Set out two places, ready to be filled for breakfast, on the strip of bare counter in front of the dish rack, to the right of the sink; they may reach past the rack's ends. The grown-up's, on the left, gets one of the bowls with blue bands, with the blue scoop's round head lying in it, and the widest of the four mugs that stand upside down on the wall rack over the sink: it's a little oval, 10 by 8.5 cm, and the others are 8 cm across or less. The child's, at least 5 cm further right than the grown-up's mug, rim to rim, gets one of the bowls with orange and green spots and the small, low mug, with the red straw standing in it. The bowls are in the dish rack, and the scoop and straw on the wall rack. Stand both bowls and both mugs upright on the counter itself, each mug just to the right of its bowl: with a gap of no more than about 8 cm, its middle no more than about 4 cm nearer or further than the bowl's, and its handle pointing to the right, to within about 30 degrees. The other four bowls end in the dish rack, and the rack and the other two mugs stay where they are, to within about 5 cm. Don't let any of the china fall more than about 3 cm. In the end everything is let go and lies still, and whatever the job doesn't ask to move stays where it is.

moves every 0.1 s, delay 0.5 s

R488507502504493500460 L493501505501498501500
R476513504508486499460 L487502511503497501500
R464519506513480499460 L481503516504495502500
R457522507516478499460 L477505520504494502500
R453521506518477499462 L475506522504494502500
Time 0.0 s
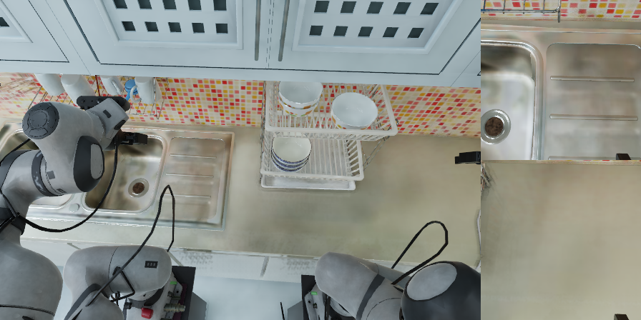C558 R663679358500589545600502496088e576607247 L413674374505587549600498494088e419631223

R450520506519476500472 L474507523504494502500
R449518506520476500481 L474507523504493502500
R449517507520475500490 L474506523504493502500
R450516507520476499500 L474506523504493502500
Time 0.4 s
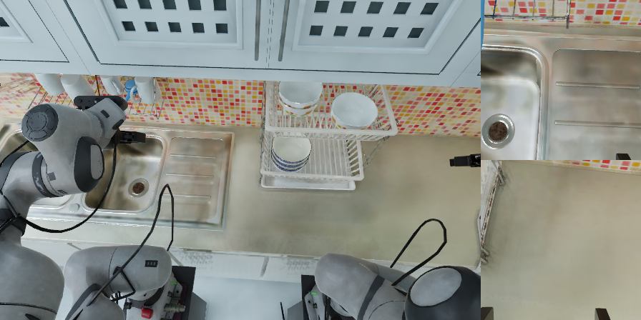C558 R659683360496587548600501508062e577608245 L410674376503586552600499497088e421630223

R450516508520476499500 L475506523504493502500
R451516508520476500500 L475506523504493502500
R451516509520476500500 L475506523504493502500
R452515509520476500500 L475506524505493502500
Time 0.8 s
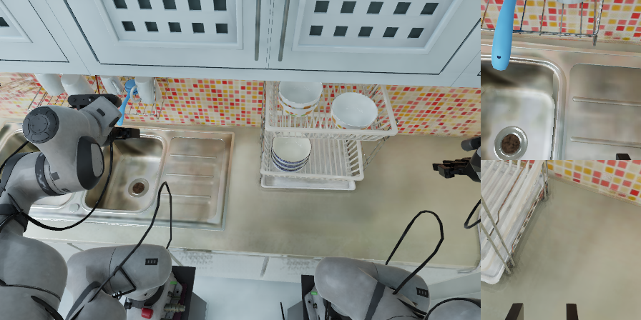C558 R647690362484580557595497531030e580612236 L404676382498583556600501502088e423626227

R453515509520477500500 L475505524505492502500
R453514509520477501500 L475506523505492501500
R453514509520477501500 L475505523505492501500
R453514509520477501500 L475505523505493502500
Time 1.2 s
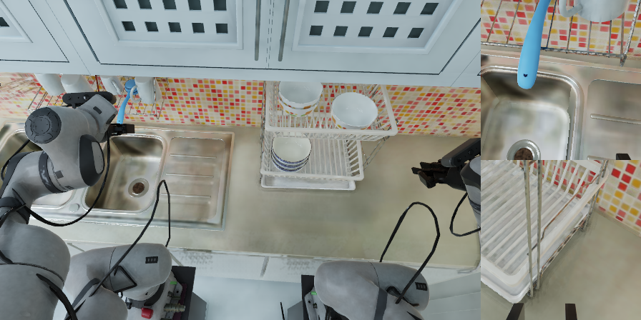C558 R635697363470572563585489552029e587618229 L398677387493580559600503508088e425622232

R454514510520477501500 L475504524505493502500
R454514510519479501500 L475504524505493502500
R454514510518480501500 L475503525505493502500
R454514510517481501500 L475502526506493502500
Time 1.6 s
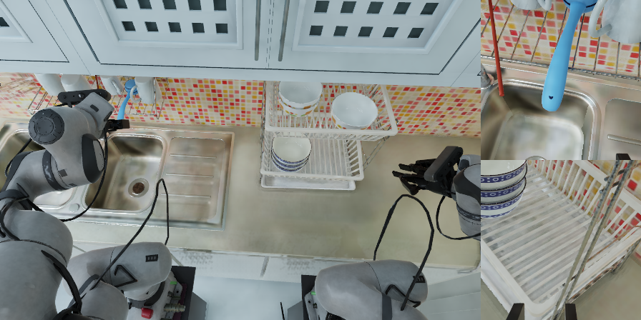C558 R623704365455563563569480569029e597624225 L391678393488577563599504514088e426617238

R454513509516483501500 L475501527506493502500
R454513510515485502500 L476501528506493502500
R454512510514486502500 L476500529506493502500
R454511511513488503500 L476500529506493502500
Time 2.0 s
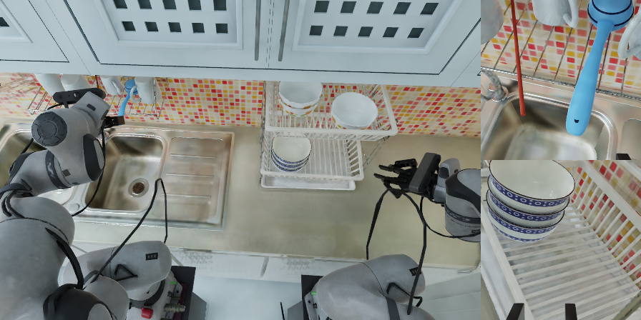C558 R610710368441553560552468579029e609630225 L384679398483573566598504520088e427613245

R454510511512490503500 L475500529507493502500
R454509512510492504500e534527518 L475500530507493501500
R453508512510493504500 L476500530507493501500
R453507512509495505500 L476499530508494501500
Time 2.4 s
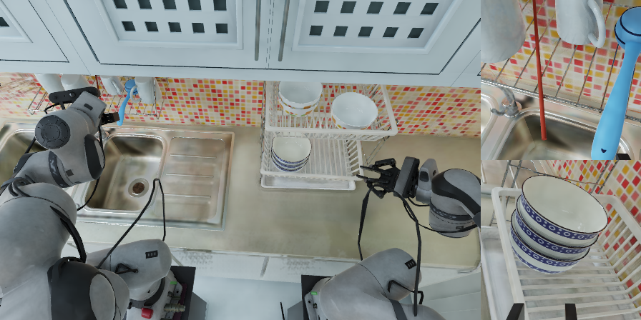C558 R597715370430546555538458583029e620636228 L378680403478569569596505526088e427609253

R453506513508496506500 L476499530508494501500
R453504513507497507500 L476499530509494501500
R453503514506498508500 L476499531509494501500
R466500511505500507500 L483499525507495500500
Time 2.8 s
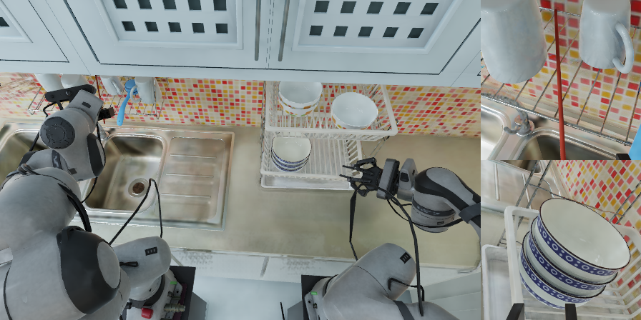C558 R584720374423540550529452583029e630641234 L372680408472564572594505532088e428606263

R468500510505500507500e523538515 L484499524506496500500
R472499509505500506500e520538513 L485498523506496499500
R473500508505500506500 L485496522507496499500
R479498507505501505500 L488497519506497499500
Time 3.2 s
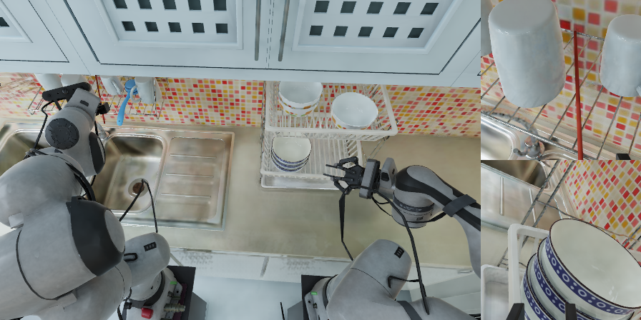C558 R571723377419535547525449582029e638647242 L365680414467558575592504538088e428603273

R481498506504501504500 L490498517505498500500
R483498505504500504500 L490498516505498500500
R484499504504500503500 L491497515504498500500
R486500504504500503500 L491497514504498501500
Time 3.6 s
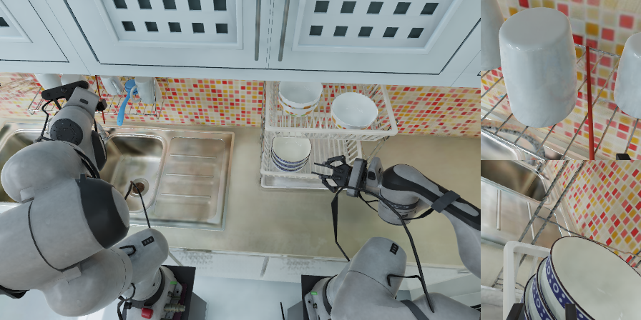C558 R562725380417531546526448582029e644654248 L361681418463554576591504542088e428603282

R487500505504500502500 L492497514503499501500
R488500505504500502500 L492497513503499501500
R488500505504501502500e508526505 L492497513503499501500
R489500505504501502500e507527504 L492497512504499501500
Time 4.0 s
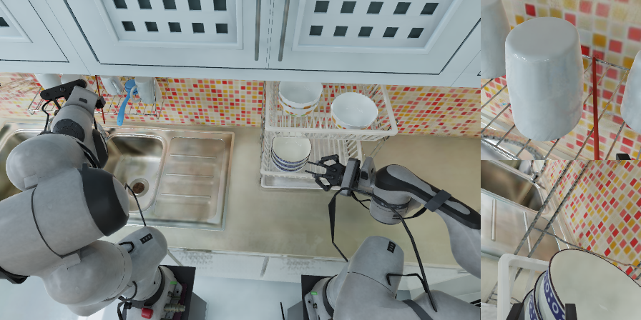C558 R557725381416527546528448581029e648659252 L359681421461551577590502544088e427602287

R492498504503501502500 L494497511503499500500
R494496503502501503500 L495497510
R496496503 L496497509
R498497502 L496496509
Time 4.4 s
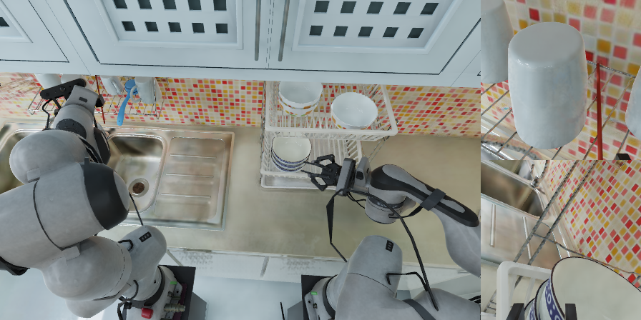C558 R553726382415526546528448581029e649662255 L357681422460550577589501546088e426603290

R498498502 L497497508
R499498502 L497497507
R498498502 L498499505
R498498501 L499500503
